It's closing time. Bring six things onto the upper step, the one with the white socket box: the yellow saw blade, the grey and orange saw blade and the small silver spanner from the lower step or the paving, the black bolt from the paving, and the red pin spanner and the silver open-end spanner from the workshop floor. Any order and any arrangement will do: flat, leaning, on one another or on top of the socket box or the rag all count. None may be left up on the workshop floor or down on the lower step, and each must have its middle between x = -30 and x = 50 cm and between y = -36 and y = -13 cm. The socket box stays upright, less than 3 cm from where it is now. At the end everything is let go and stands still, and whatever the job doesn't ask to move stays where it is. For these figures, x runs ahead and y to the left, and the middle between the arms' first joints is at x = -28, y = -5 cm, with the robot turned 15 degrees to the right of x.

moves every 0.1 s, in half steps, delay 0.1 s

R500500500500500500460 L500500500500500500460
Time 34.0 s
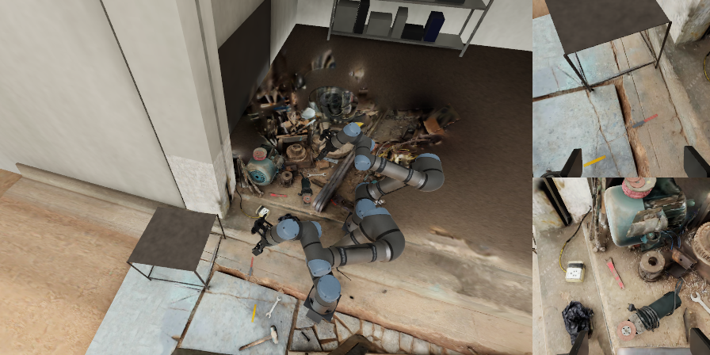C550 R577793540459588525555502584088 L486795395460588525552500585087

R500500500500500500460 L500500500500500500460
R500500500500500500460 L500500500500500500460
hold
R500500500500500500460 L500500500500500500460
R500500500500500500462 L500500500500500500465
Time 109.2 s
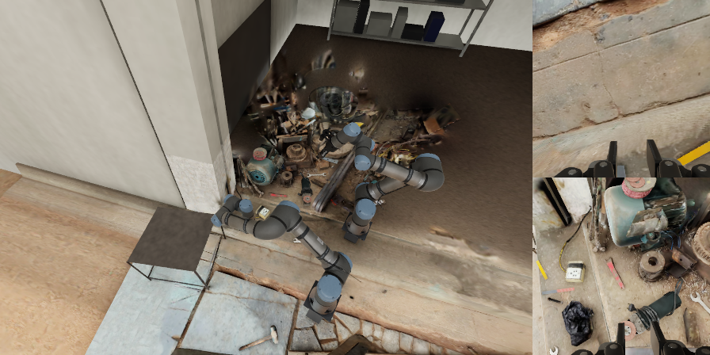C550 R577793540459588525555502584026 L467904464508600495415509552029

L368406334500460500500
L403428372500470500500
L440452415500480500500
L467474452500490500500
L483486477
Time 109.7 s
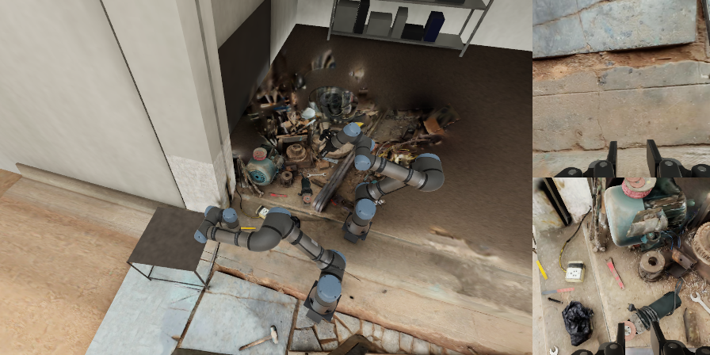C550 R577793540459588525555502584026 L452893444509600497407509537029

L492492489
L495496496
L496498498
hold
hold
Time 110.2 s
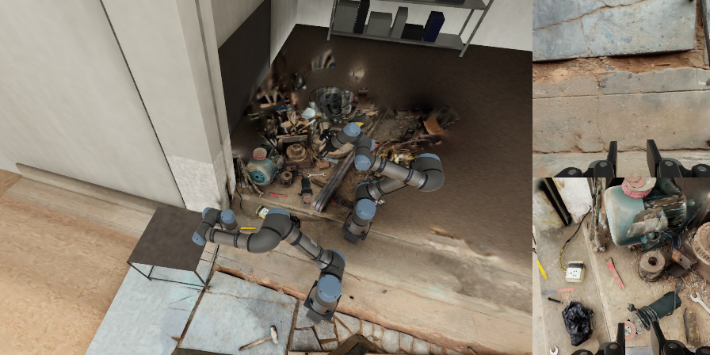C550 R577793540459588525555502584026 L451892443508600497407509536029

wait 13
R498502504
R493510515502496496500
R485524531503494490500
R478542551505488484500
R471562576508484477500
R469582600509480471500
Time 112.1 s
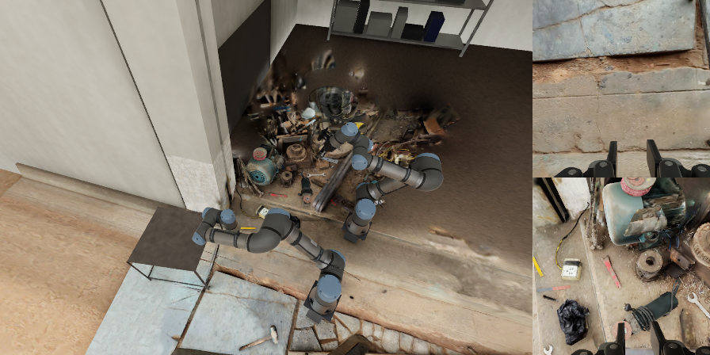C550 R575796544463589525552498585026 L451892443508600497407509536029

R471604623508476467500
R480626644505470464500
R491648663503466460500
R509668677498464460500
R529688687495462459500
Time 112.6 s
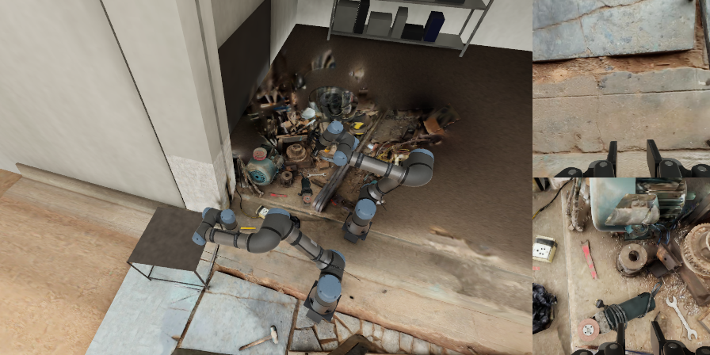C550 R572814565476594524538486592026 L451892443508600497407509536029

R530648645495470469500
R548660646491470472500
R566672643487468472500
R586692650485466473500
R574654617487472480500
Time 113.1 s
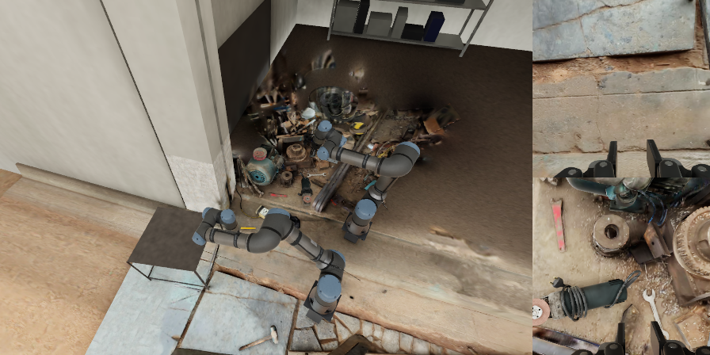C550 R578840588490598516519486597026 L451892443508600497407509536029

R586662613484472482500
R597666605484472485500
R608674599482472486500
R614672590480472487500
R609658576483476490500
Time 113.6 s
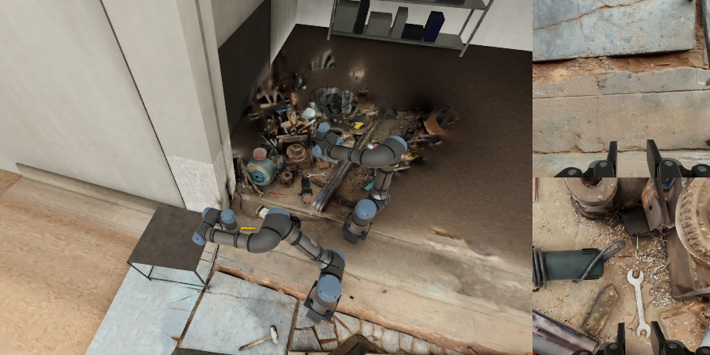C550 R593865605497600507503493600026 L451892443508600497407509536029

R596632559485480493500
R572598541489486496500
R548564524493490498500
R528538514496494498500
R513520508
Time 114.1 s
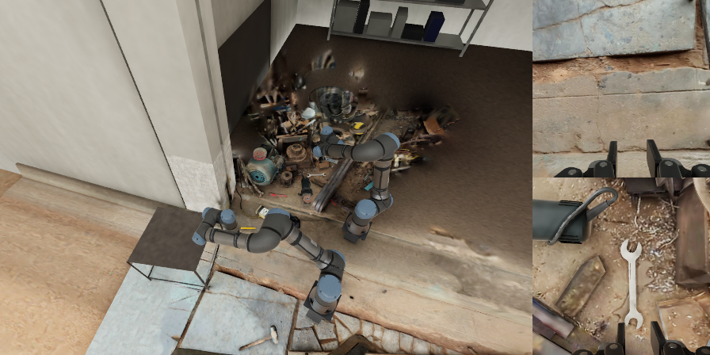C550 R604882612500600500494500600026 L451892443508600497407509536029

R505510504
R502504503
hold
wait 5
R497522502
R490576507
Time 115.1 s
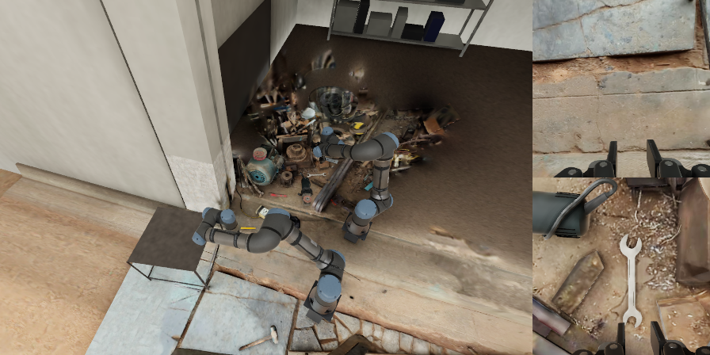C550 R605883612500600500493500600026 L451892443508600497407509536029

R483644510
R482706506
R484730499
R490704493
R494646489
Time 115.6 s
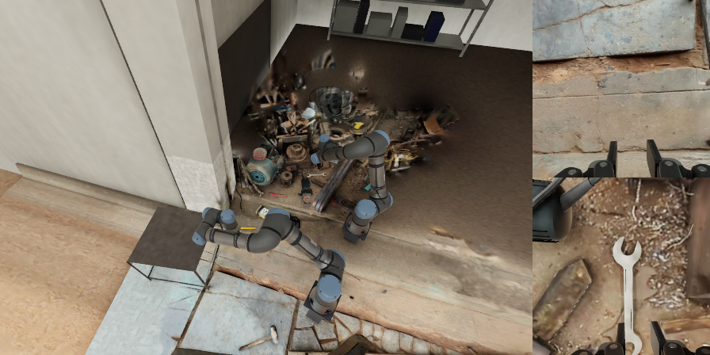C550 R603908614500600500493500600026 L451892443508600497407509536029

R497590490
R498548491
R500524493
R499512496
R500506497
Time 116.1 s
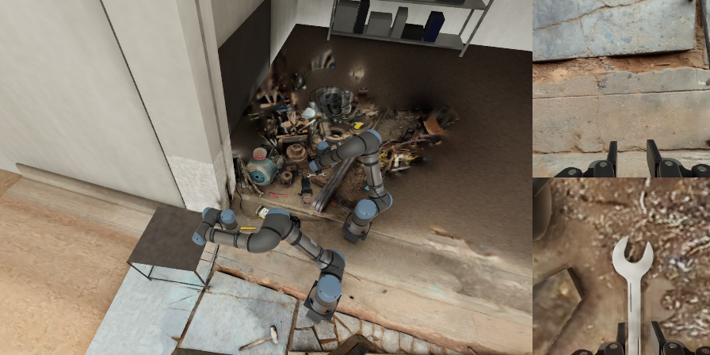C550 R603919613500600500493500600026 L451892443508600497407509536029

hold
hold
hold
hold
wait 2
R498496501
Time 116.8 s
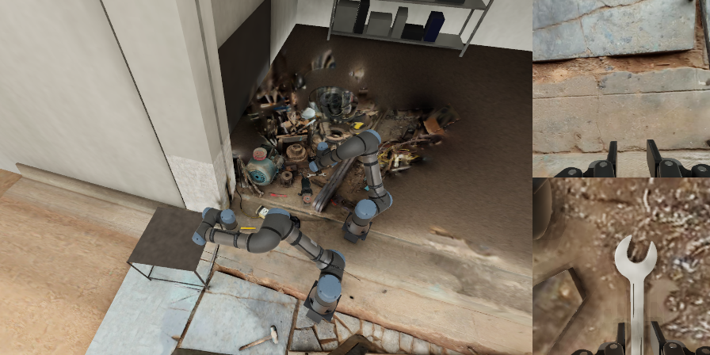C550 R603919613501600500493500600026 L451892443508600497407509536029

R498496501
hold
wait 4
R498508501
R497514500
R497514500
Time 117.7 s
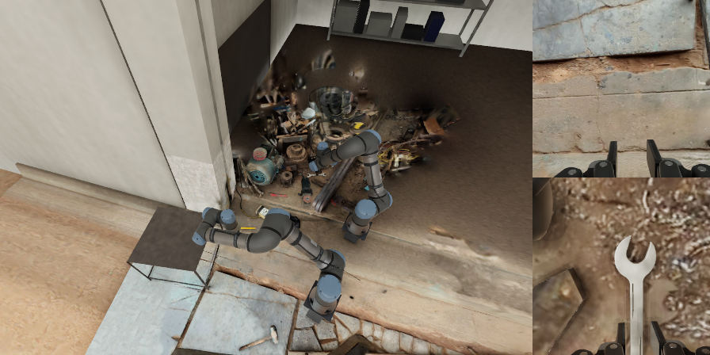C550 R602919613500600500493500600026 L451892443508600497407509536029

R499516498
R499516498
R500514497
R502512499
R502510499
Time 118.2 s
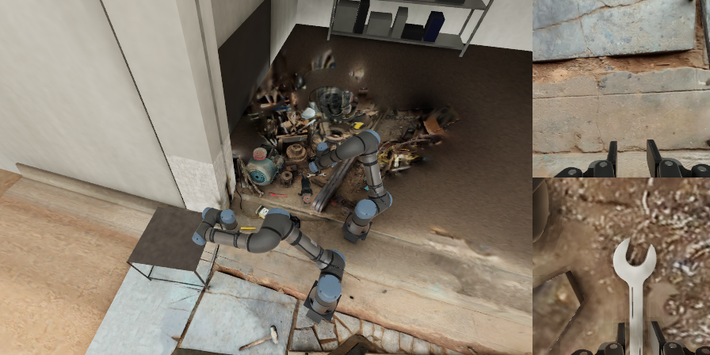C550 R602921613500600500493500600026 L451892443508600497407509536029

R502510499
R502508499
R502508499
R502506499500502500474
R502506499500502500474
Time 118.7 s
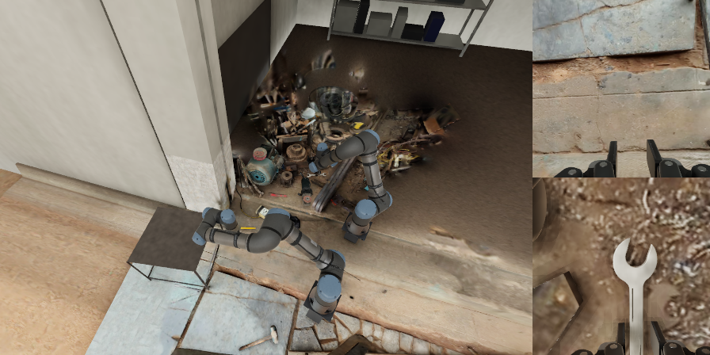C550 R602921613500600500493500600026 L451892443508600497407509536029

R502504499500502500474
R503504498
R502502496499500498483
R502502496499500498488
R504496495499500498488
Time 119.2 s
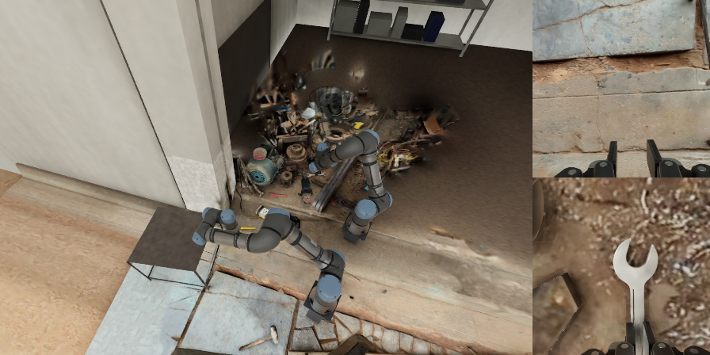C550 R602922613500600501494499600012 L451892443508600497407509536029

R504496495499500498488
R504496495
R503496498
R502496499
hold
R498488501
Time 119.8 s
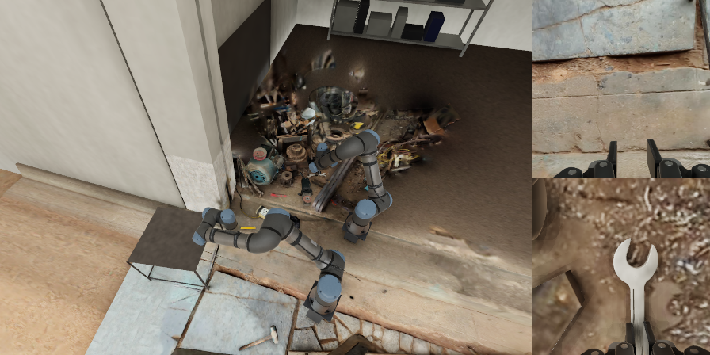C550 R603922612501600500494500600012 L451892443508600497407509536029

R498482501
R498476501
R498472501
R498470501
R498468501
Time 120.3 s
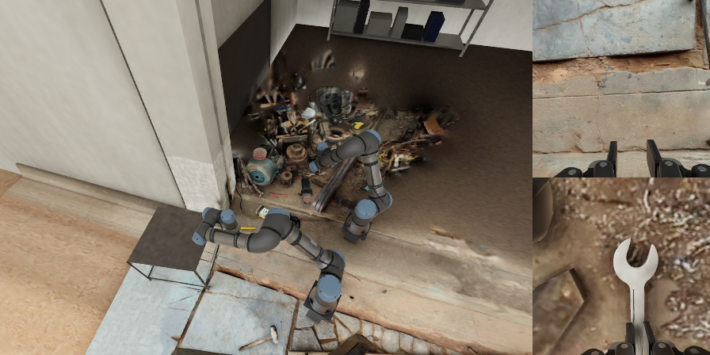C550 R603918612501600500494500600012 L451892443508600497407509536029

R498474501
R500482503
R498490504
R498494504
R498498504
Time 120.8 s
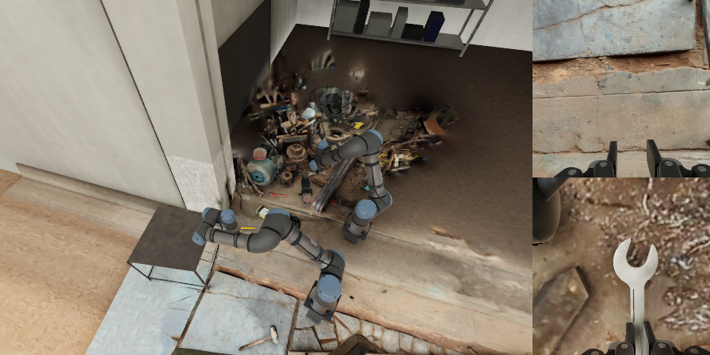C550 R603915612501600500494500600012 L451892443508600497407509536029

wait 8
R491474504501498502490
R465400516507492502490
R432298525514482505490
R435308523514484505490
R422230515519478506490
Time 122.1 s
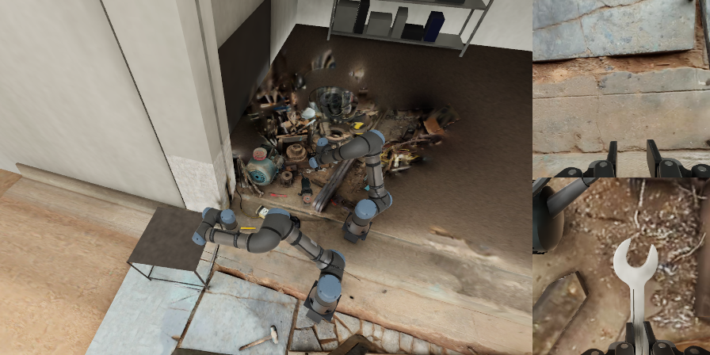C550 R597902615499600503490497599012 L451892443508600497407509536029

R442290506515482504490
R438234491519480506490
R456296488515484504490
R461270474516482505490
R471300471514484505490
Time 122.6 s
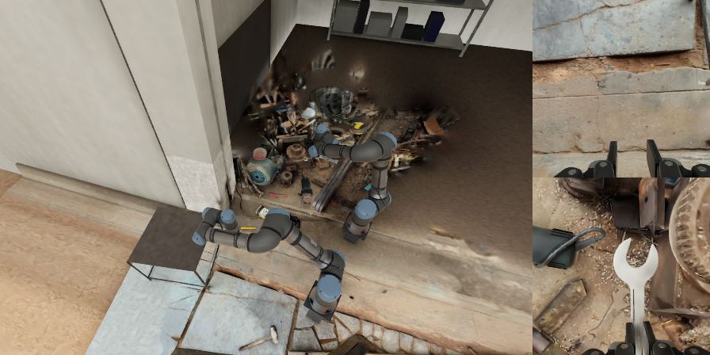C550 R589867615496599512481488597012 L451892443508600497407509536029

R481350474510488503490
R489400481507492502490
R493444488
R497470492
R498484497
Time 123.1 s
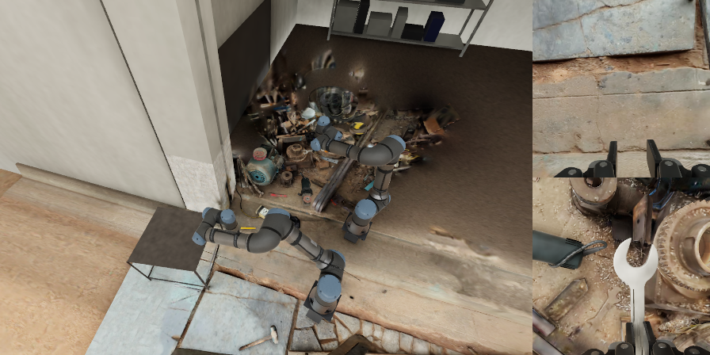C550 R586850613494599515476484596012 L451892443508600497407509536029

R499490498
R499494498
hold
hold
hold
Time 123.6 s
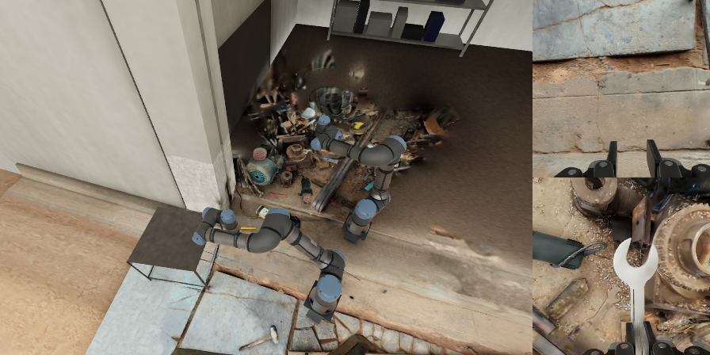C550 R586848612494599516476483596012 L451892443508600497407509536029

hold
R491508494499496498490
R461524474500482497490
R417550442499462496490
R370582397498436494490
R326612348497410490490
R354596366497424492490
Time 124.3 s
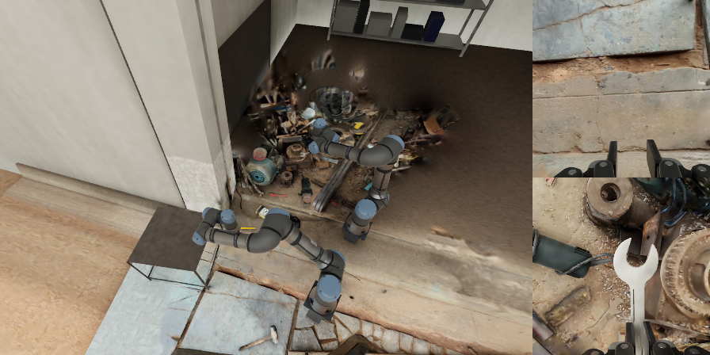C550 R575854604493599515458484589012 L451892443508600497407509536029

R335614324497406490490
R382588363498430494490
R361610312498406491490
R354632255497384490490
R383610291498402491490
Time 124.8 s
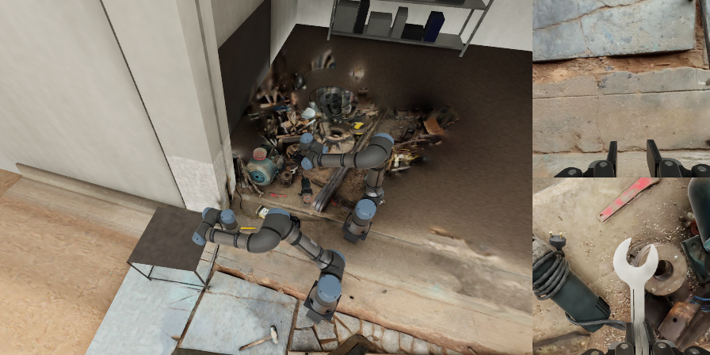C550 R552870579492599510422487561012 L451892443508600497407509536029

R385628240499382488490
R424596303500412493490
R431614252498390491490
R455586312500416493490
R467604261498392491490
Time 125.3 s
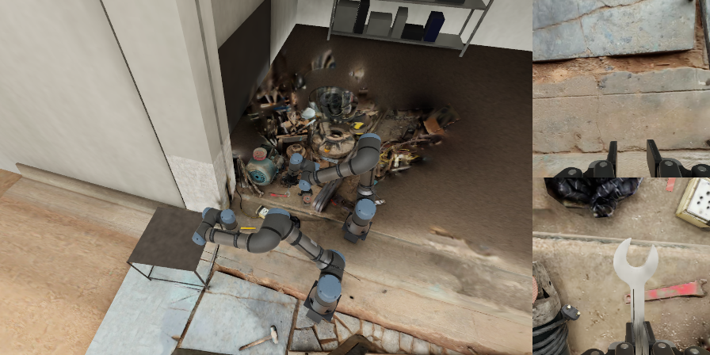C550 R538885548492600505402491516012 L451892443508600497407509536029

R483580316500416493490
R500596271500394493490
R523606242500378490490
R526586289500400493490
R548590276500388493490
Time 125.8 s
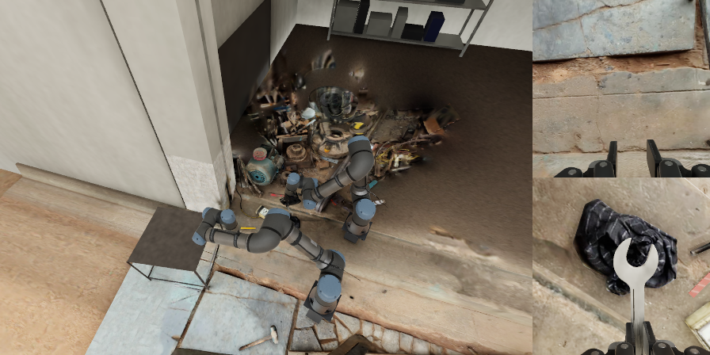C550 R535899514494600502407495464012 L451892443508600497407509536029

R568586283500386493490
R585584288500382493490
R593576307501388492490
R590562342500402493490
R573546387501428494490
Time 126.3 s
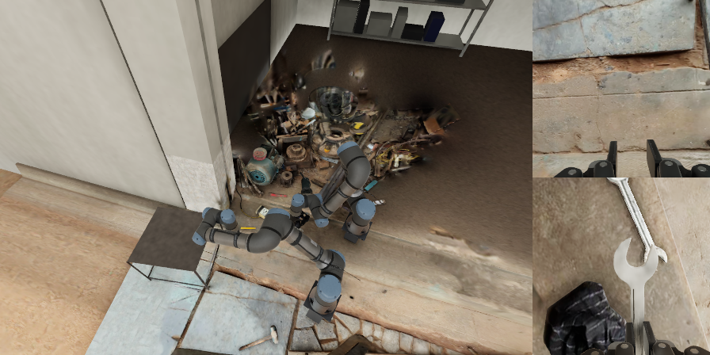C550 R546912479498600499447498415012 L451892443508600497407509536029

R551530430500452497490
R531518462500472497490
R519510481500486497490
R508506491499494498490
R505504496
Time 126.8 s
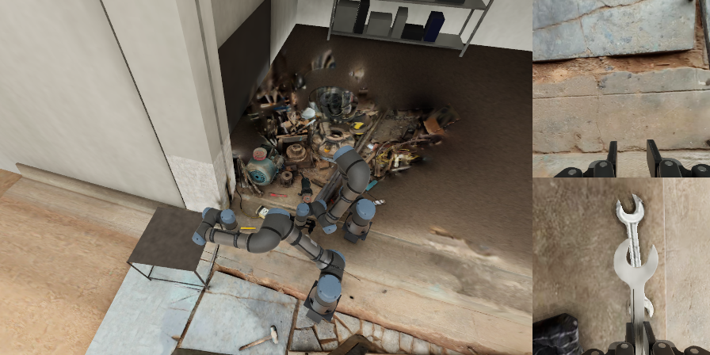C550 R551915470499600499466499406012 L451892443508600497407509536029

R504504499
R503502500
hold
hold
R511510502
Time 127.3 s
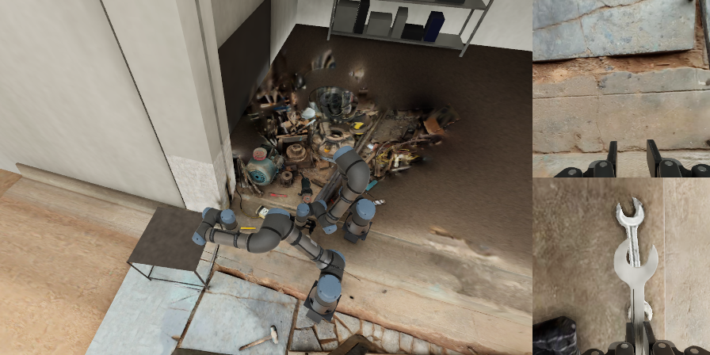C550 R552916470500600498466499406012 L451892443508600497407509536029

R540530503503498500490
R579554506503494500490
R620570511503492500490
R646572519503490500490
R649560524503490500490
R625540525503492500490
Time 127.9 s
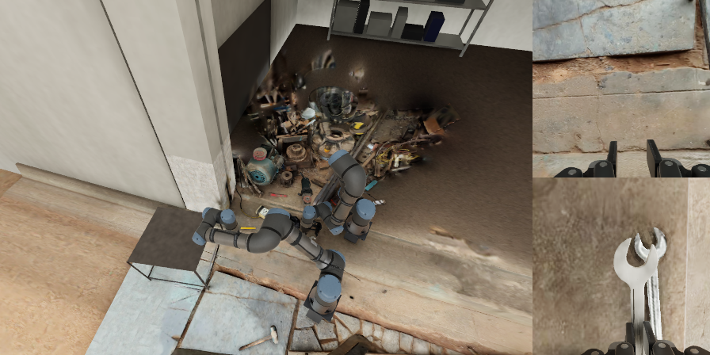C550 R565924471500600499469499405012 L451892443508600497407509536029

R587522520
R552510514
R526504508
R512502503
R504500502
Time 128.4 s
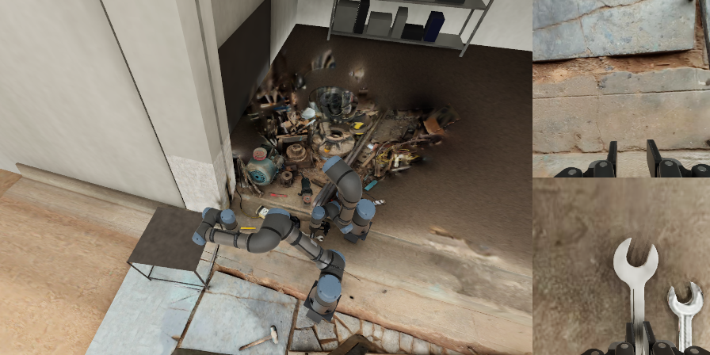C550 R578928474500600500472500404012 L451892443508600497407509536029

R500500500
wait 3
R499508498
R499516498
R499524498
R499528498
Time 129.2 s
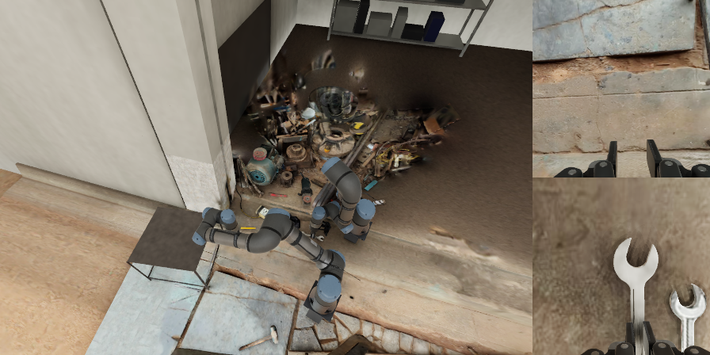C550 R578929474500600501472501404012 L451892443508600497407509536029

R500526500
R500524500
R500516500500500500514
R500512500500500500514
R500506500500500500514
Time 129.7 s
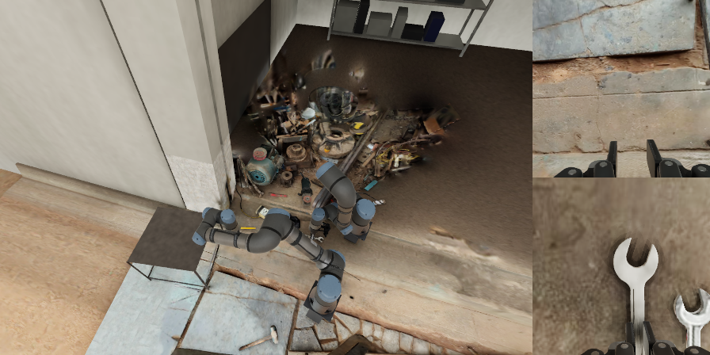C550 R578932474500600501472501404012 L451892443508600497407509536029

R499502498500500500514
R499498498500500500513
R499496498
R500488500
R498480501
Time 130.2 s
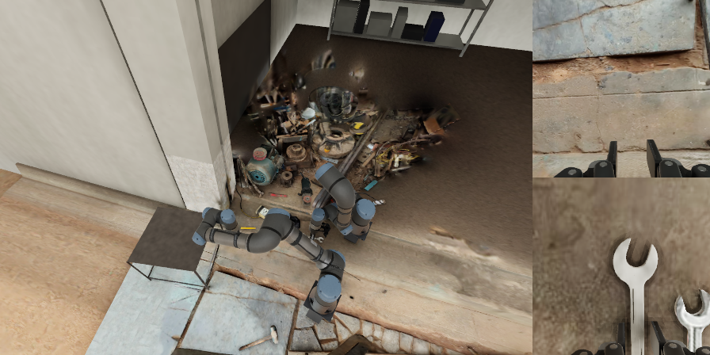C550 R578933474500600501472501404026 L451892443508600497407509536029

R498472501498500501511
R500468500497500500511
R501464502499500498511
R501462502499500498511
R501462502500500500505
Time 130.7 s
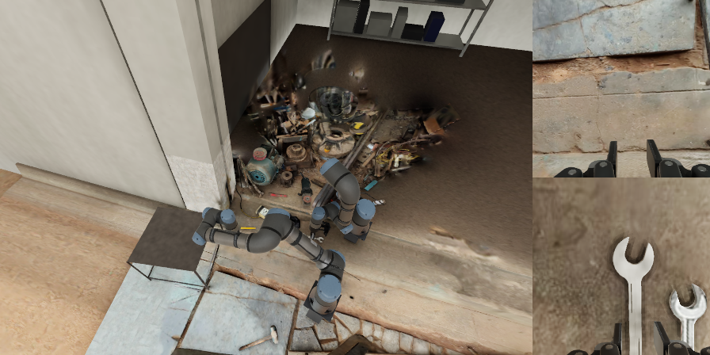C550 R578928474500600500472500404037 L451892443508600497407509536029

R500462500
R501462502
R501462502
R503462500
R502462499
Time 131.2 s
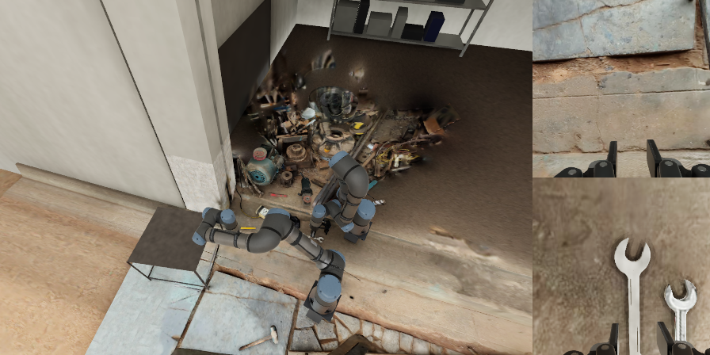C550 R578922474500600500472500404037 L451892443508600497407509536029

R502462499
R500462500
R500470500
R500478500
R500488500
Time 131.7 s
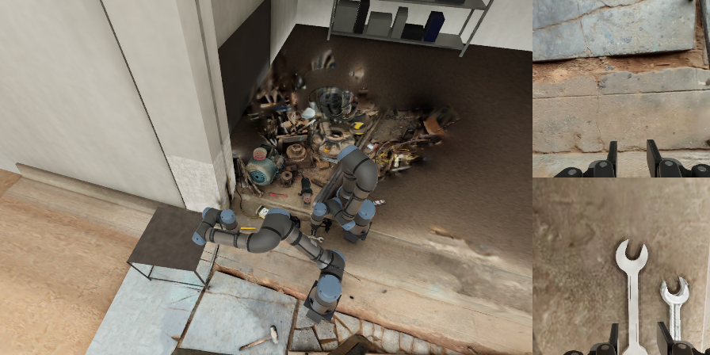C550 R578917474500600500472500404037 L451892443508600497407509536029

R500494500
hold
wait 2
R491498502
R473496507498498501500
R441490518495496504500
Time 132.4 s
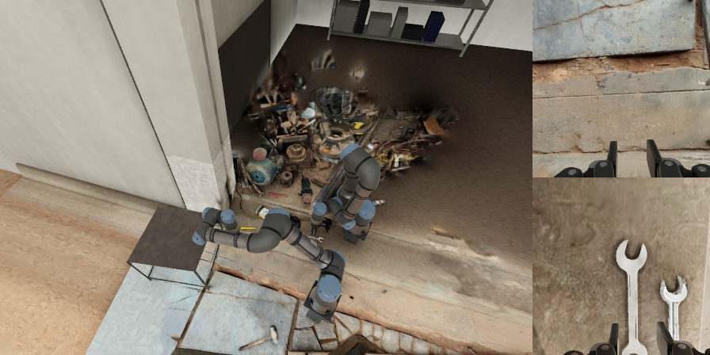C550 R578916474500600500472500404037 L451892443508600497407509536029

R407484536493494508500
R371478561493492510500
R340468593493490515500
R318460634494490519500
R307450680497488522500
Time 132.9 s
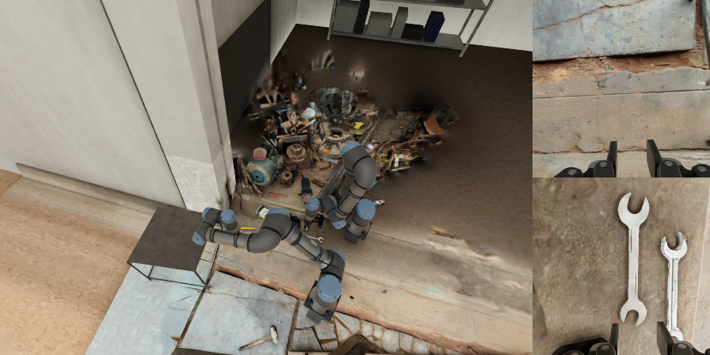C550 R563914480495600497475496403037 L451892443508600497407509536029

R351460652499490518500
R357452687501490519500
R370446721504490519500
R403456681503492515500
R409450714507492517500
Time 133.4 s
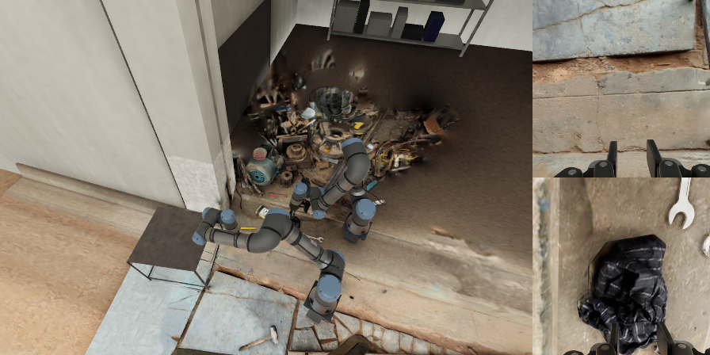C550 R536905509484599496482493402037 L451892443508600497407509536029

R426446736510490517500
R447458691508492514500
R459454707511492514500
R474454703511494512500
R485456692511494512500
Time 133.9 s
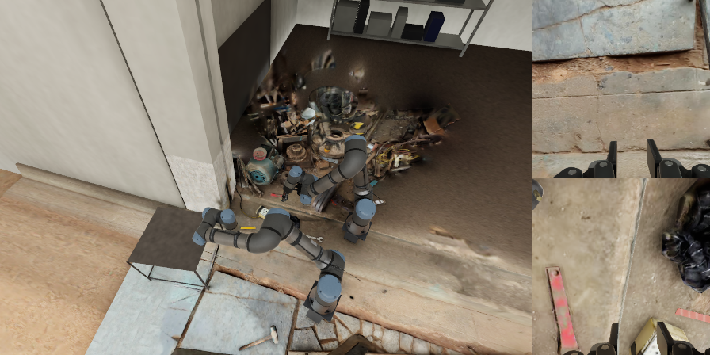C550 R527898540476597500486496401037 L451892443508600497407509536029

R492466658509496508500
R498478608506498505500
R500488564
R502496533
R502500516
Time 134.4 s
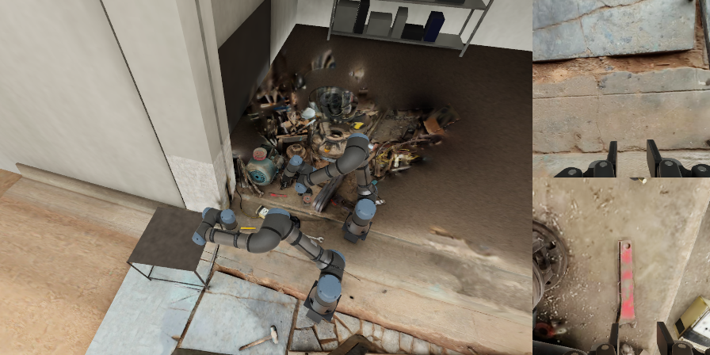C550 R525893559473596503488500401037 L451892443508600497407509536029

R502502509
R501504504
R501504502
hold
hold
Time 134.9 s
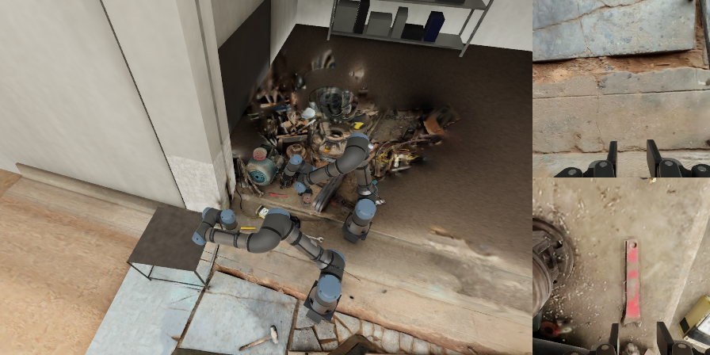C550 R526893560473596503488500401037 L451892443508600497407509536029

hold
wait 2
R493532500500498500500
R482604503500494500500
R476676505500490500500
R480694503500488500500
